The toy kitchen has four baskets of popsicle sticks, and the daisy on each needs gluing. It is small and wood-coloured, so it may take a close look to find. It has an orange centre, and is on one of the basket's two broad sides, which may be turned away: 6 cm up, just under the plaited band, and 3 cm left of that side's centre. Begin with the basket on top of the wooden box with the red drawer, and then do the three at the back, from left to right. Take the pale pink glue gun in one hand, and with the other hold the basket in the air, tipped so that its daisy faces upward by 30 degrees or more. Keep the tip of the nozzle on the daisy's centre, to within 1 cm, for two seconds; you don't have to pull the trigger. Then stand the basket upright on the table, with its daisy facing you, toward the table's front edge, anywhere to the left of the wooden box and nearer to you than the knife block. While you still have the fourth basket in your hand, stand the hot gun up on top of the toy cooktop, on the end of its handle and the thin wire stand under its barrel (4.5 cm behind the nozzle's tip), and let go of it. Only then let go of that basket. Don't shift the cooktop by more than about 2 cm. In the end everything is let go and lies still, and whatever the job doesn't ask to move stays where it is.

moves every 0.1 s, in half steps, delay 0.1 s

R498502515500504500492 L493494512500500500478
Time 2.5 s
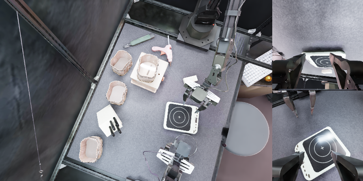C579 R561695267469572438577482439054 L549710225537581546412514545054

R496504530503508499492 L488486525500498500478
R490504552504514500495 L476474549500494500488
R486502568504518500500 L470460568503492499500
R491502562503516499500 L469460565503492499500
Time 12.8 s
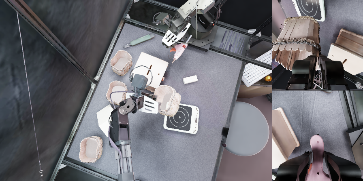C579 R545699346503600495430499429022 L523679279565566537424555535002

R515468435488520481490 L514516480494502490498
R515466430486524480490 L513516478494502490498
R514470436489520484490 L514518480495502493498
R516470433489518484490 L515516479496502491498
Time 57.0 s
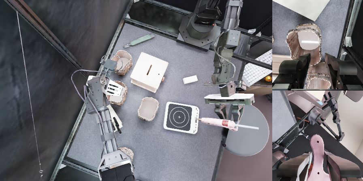C579 R583654246522532408441579513022 L467702293507599515406502533032

L490498501
L490498501
L492498502
L495498501
hold
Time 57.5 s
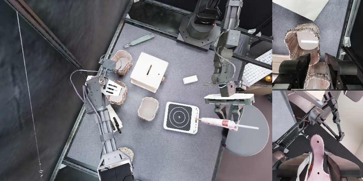C579 R583654246522532408441579513022 L466701294507598516405502532032

hold
hold
L498528499
L498556499
L498568496
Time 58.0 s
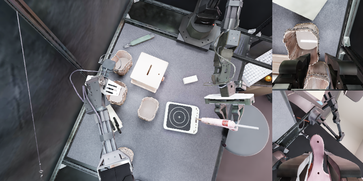C579 R583654246522532408441579513022 L466703294507598517405501532032

L500568493
L500542493
L501524494
L504512493
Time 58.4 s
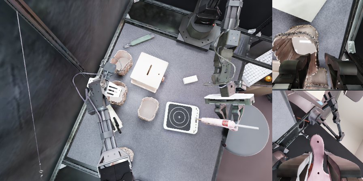C579 R583654246522532408441579513022 L465711294507598517405501532032

L504510493
L504508493
L503506495
hold
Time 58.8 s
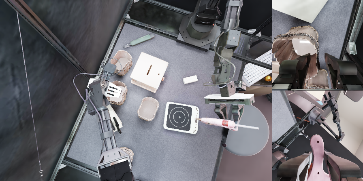C579 R583654246522532408441579513022 L466712294507598516405502532032

hold
hold
hold
L500498500500500500468
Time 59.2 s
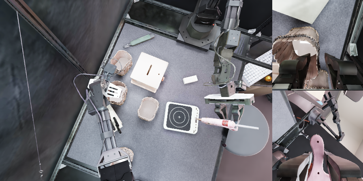C579 R583654246522532408441579513022 L466713293507598516405502532032

L501496503500500500468
L501496503500500500482
L499498502
hold
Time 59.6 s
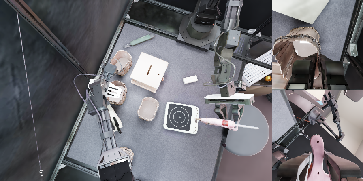C579 R583654246522532408441579513022 L466713293508599515405502532002

hold
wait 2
L504488500
L508478498499500497498
L521454492499502490498
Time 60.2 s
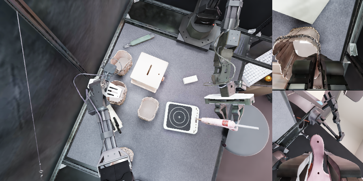C579 R583654246522532408441579513022 L466712293508599515405503532002

L532430489499502486498
L528428491501500487498
L531418490502500485498
L539418486499502481498
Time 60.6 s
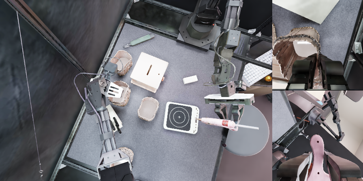C579 R583654246522532408441579513022 L471706291516598511406511533002

L545410482499502478498
L532430489501500487498
L535432488502500485498
L543430481499500481498
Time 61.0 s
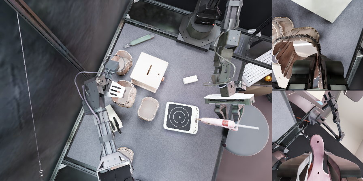C579 R583654246522532408441579513022 L477696288526596508408522533002

L552422479499502478498
L563434476498504476498
L576448473497504473498
L576460473496504475498
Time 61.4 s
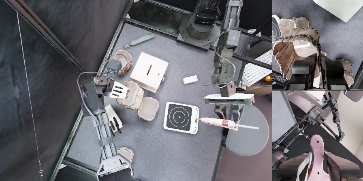C579 R583654246522532408441579513022 L485687285539592505412535533002

R496504500 L585476469494506475498
R492510498 L591488467494508475498
R487514499 L595492465493508473498
R487514499 L568492475497506482498
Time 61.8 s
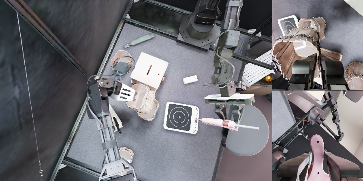C579 R583654246522531408440579512022 L497684280552586500419549533002

R475524499 L566492474497504485498
R468534500 L574494469496504484498
R462540501 L587494465495504481498
R471534502504504498490 L568494475496504486498
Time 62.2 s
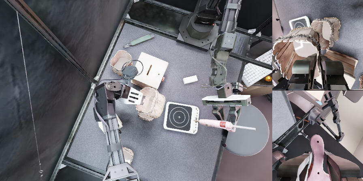C579 R581656245523531408440579511022 L508685276560580497425557533002

R471532502 L561494475499504490498
R474532501 L555494477498502492498
R471534502 L555494477498502492498
R473532503 L553494477500502493498
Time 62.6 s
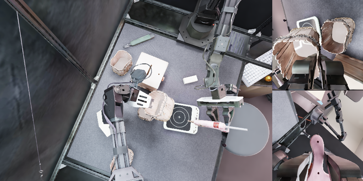C579 R577660245522531407440579512022 L517685272563577494428561533002

R477528503 L546494481500502493498
R484522504 L532494484
R484522504 L527494486
R485520505 L526494487500502496498
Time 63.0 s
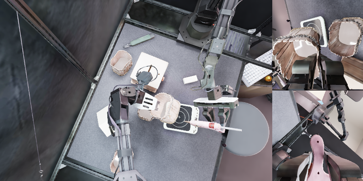C579 R575662244522531407440579512022 L522685270565576494430563533002

R483520506 L529494487
R483520506 L529496487499502495498
R484520504 L529494487
R484520504 L524494486
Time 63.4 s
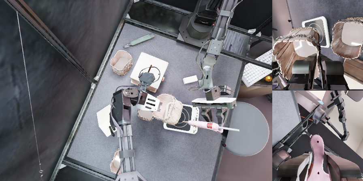C579 R574663244522531407440579512022 L525685269566575493431564533002

R488514505 L518494490
R490510506 L514494492
R493512505 L511494493
R490512506 L511494493
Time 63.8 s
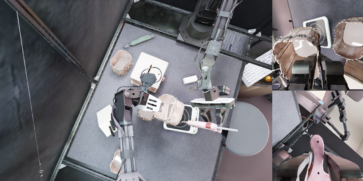C579 R573664244522531407440579512022 L526685269566575493431564533002

R490512506 L511494493
R493508505 L509494493
R494506503 L505496496
R499502502
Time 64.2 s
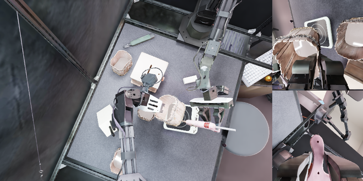C579 R572665245522531408441580513022 L527685268567574493432565533002

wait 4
R495502501
R492504502
R486506504
R486508504
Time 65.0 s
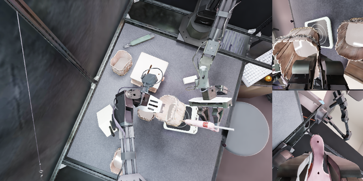C579 R571666245521532408441580513022 L527685268567574493432565533002

R486510504
R489508503
R491506504
R489508503
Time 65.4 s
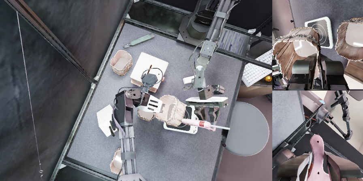C579 R569667246521532408441579514022 L527685268567574493432565533002

R493504500
hold
hold
hold
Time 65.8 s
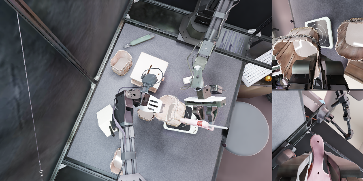C579 R567668246521532408441580514022 L527685268567574493432565533002

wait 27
R511490502
R518482501
R537462501 L499508486501500505498
R557440501 L496514472504500509498
R564434501 L492522451506500517498
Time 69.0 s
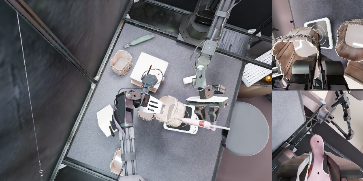C579 R570666246521533408442580515022 L527685266566575493431564534002

R559438502 L486530436509502524498
R544450500 L486528441508502521498
R532460500 L486534441507500523498
R525468501 L483540434508500526498
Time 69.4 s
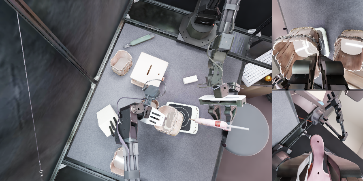C579 R579658246522533408442580515022 L526689256557582497424554537002

R520470502 L482540432510500527498
R515476502 L484542428509500528498
R511482502 L484544428511500529498
R506486501 L485544435509500528498
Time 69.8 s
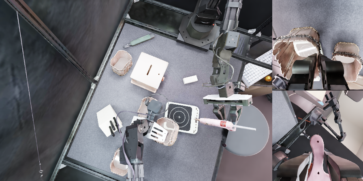C579 R582655246521533408441579515022 L523694244543590503417538541002

R505488503 L485544435509500528498
R505488503 L482548432508500530498
R506490501 L484544437507500527498
R503492502 L484544444506500525498
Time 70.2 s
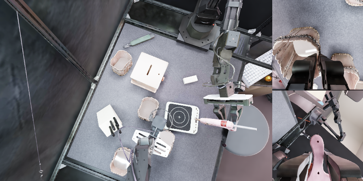C579 R582655246521533408441579514022 L521700232528596510412521543002

R503494502 L484544451505500524498
L487540460502500520498
L488536465502500517498
L489534475501500514498
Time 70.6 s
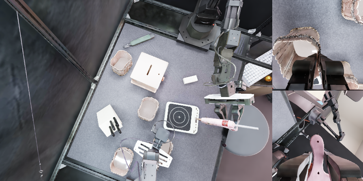C579 R582654246521532408441579514022 L520706223515598515410508543002

L491532483498500511498
L491532488498500508498
L493530489498500508498
L494528490498500508498
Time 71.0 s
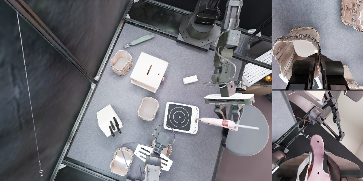C579 R582654246521532408441579514022 L519708221512598516410504544002

L495524493497500505498
L494524494
L493526496
L494524499
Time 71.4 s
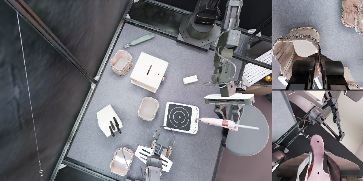C579 R582654246521532408441579514022 L519710220511598517410502544002

L493522496494498503498
L493518496495498504498
L493518496495500504498
L495516497495500504498
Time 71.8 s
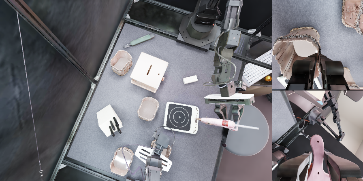C579 R582654246521532408441579514022 L519711220510598518410502544002

L495516497
L497512498
L498508499
L498504499
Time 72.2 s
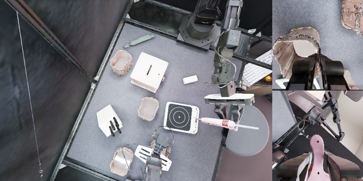C579 R582654246521532408441579514022 L518713220509598516410501544002

hold
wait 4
L498502499500500500520
L500500500500500500520
L500500500500500500514
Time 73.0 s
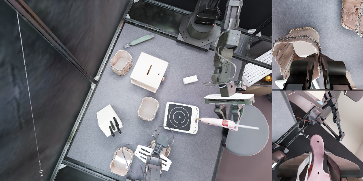C579 R582654246521532408441579514022 L518713220509598515410501544014

hold
hold
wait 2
L502486501
L502472501
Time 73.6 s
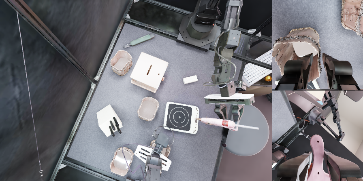C579 R582654246521532408441579514022 L518713219508599515410501544021

L499444509501496498500
L500422516504494498500
L494418538506486497500
L486422556508476498500
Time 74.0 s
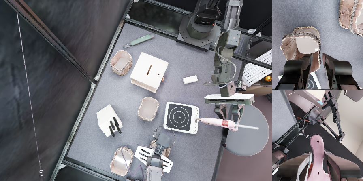C579 R582654246521532408441579514022 L518705220509599514409502542021

L473442574509470496500
L466462582511468497500
L466476578508470498500
L468482579508472498516
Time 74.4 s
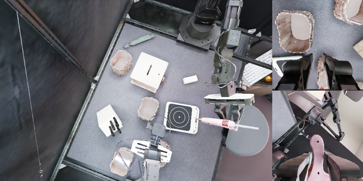C579 R582654246521532408441579514022 L515697231507598519404502526021

L465486584511470497516
L460486583511470497509
L459486585511470497500
L460486588511470497500
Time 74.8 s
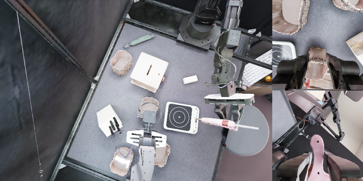C579 R582654246521532408441579514022 L510697243505597524400503509037

L461486586511472497500
L459486585511472497500
L457484586513470498500
L458482584513470498500
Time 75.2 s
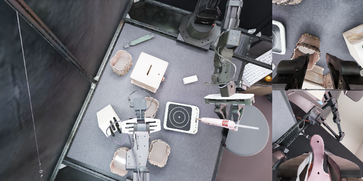C579 R582654246521532408441579514022 L504697257503596528400505492037

L459482585513472498500
L457480586513472498500
L458482584513472498500
L455482585514470496500
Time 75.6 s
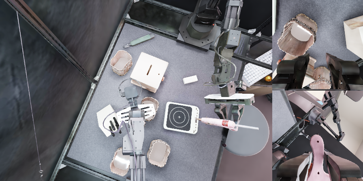C579 R582654246521532408441579514022 L498697270499595532404508475037

L454482587514470496500
L454480582514472496500
L454482582515472497500
L453486584515472497500
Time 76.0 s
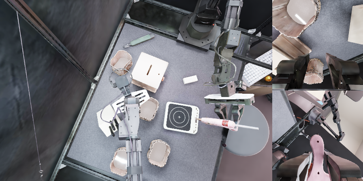C579 R582654246521532408441579514022 L493698284496593536410512458037

L453486581514472499500
L451484580515472497500
L450484582515472497500
L450482577515472497500
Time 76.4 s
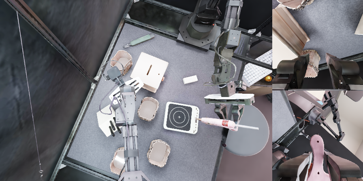C579 R582654246521532408441579514022 L487700297492592539419517444037

L449482579515472497500
L448480581517472498500
L450478577517474498500
L455476569514476499500
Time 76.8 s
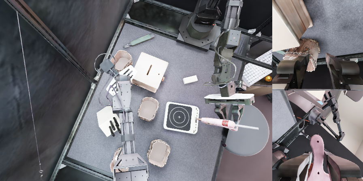C579 R582654246521532408441579514022 L480703310488590542430522432037

L458472559514480499500
L465470549513484501500
L467468541512486500500
L471464534511488502500
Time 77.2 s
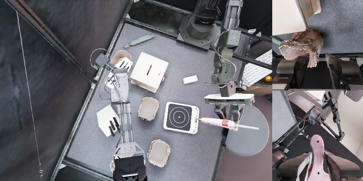C579 R582654246521532408441579514022 L476706319485588544438526426037

L473464526511492502500
L475462523511494502500
L476462521511492502500
L475462523511492502500
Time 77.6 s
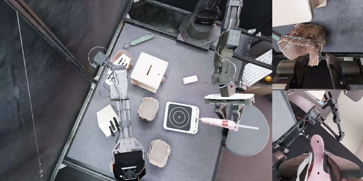C579 R582654246521532408441579514022 L474706322483588545442528423037

L476460521508492502500
L474460520508492502500
L478460515508494502500
L480456511510496503500
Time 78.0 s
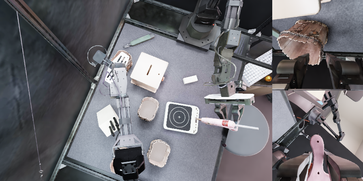C579 R582654246521532408441579514022 L473707325482588545445529422037

L483456509510498503500
L484458507510498503500
L484458507508498502500
L484458504508498502500
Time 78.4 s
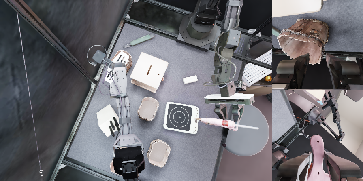C579 R582654246521532408441579514022 L473707325482587545445529422037

L485460503506498501500
L488464505506500501500
L495468504506500501500
L502478504
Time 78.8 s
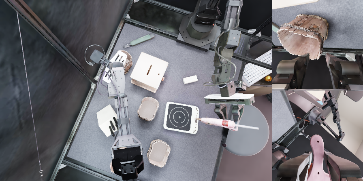C579 R582654246521532408441579514022 L471704326481587546446530421037

L502486504
hold
L503502499
hold
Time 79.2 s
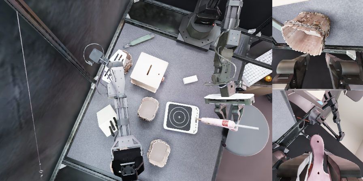C579 R582654246521532408441579514022 L470702326481586548446531422037

L503502499
hold
hold
hold
L503502499
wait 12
L501526498
L502554497
L504562498
L504558498
L503536499
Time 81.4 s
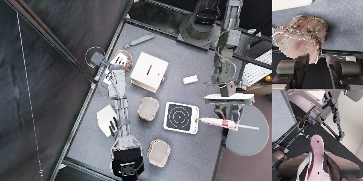C579 R582654246521532408441579514022 L471710325481585548446531422037

L504522498
L503514499
L503512499
L503510499
